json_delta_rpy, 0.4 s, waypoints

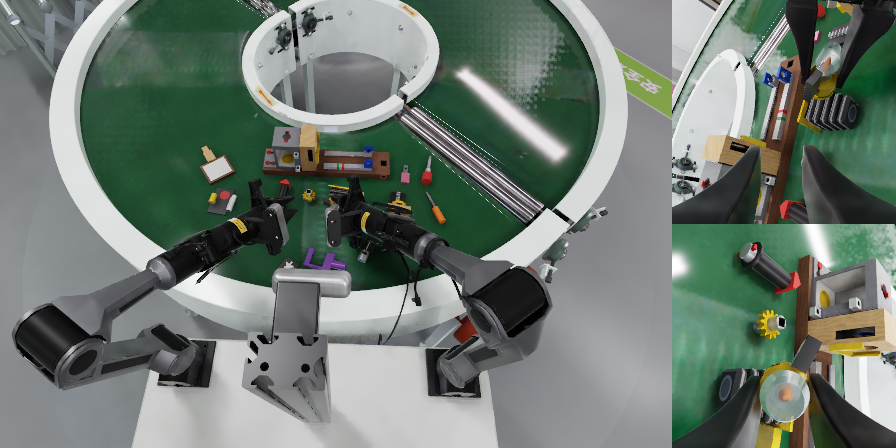R 333 -28 121, 61 55 -57, 64 8 76, 28. L 293 74 177, 69 -61 -39, -62 -22 -75, 25. Camera -145 -39 921, 47 1 -88, 4 -100 1

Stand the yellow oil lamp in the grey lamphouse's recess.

{"right": {"position": {"x": -14.1, "y": 11.8, "z": 7.6}, "rotation": {"roll": -5.0, "pitch": -9.3, "yaw": 15.6}, "grip": 0.00}, "left": {"position": {"x": -15.2, "y": -11.1, "z": -17.8}, "rotation": {"roll": 4.9, "pitch": -6.1, "yaw": -10.6}}}
